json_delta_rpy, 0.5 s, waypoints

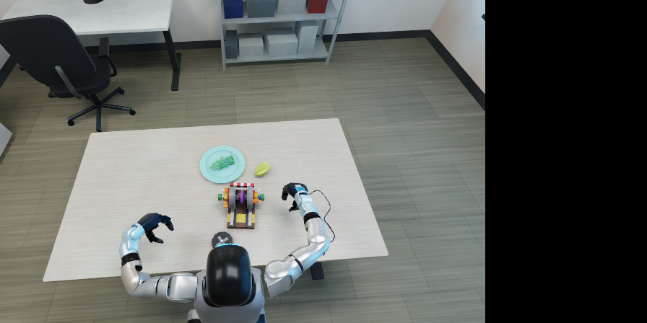R 344 -257 125, -26 60 -76, 97 20 -16, 52, tips -57 50 113, -55 112 120, -62 49 36. L 240 264 142, -35 -47 -81, 82 -57 -3, 48, tips 4 53 125, 5 112 132, 42 42 54. Camera -154 -32 1215, 56 -3 -83, -7 -100 -1

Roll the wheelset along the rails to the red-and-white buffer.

{"right": {"position": {"x": -64.9, "y": -0.7, "z": 16.3}, "rotation": {"roll": 8.0, "pitch": -1.5, "yaw": 16.1}, "grip": 0.58, "thumb": {"thumb_x": 0.1, "thumb_y": 0.8, "thumb_z": 0.0}, "index": {"index_x": 0.2, "index_y": -0.8, "index_z": 0.0}, "middle": {"middle_x": 0.0, "middle_y": 0.0, "middle_z": -0.1}}, "left": {"position": {"x": 0.1, "y": -0.1, "z": -0.1}, "grip": 0.48, "thumb": {"thumb_x": 0.2, "thumb_y": -0.8, "thumb_z": 0.0}, "index": {"index_x": -0.1, "index_y": -0.3, "index_z": 0.0}, "middle": {"middle_x": 0.0, "middle_y": 0.0, "middle_z": -0.1}}}
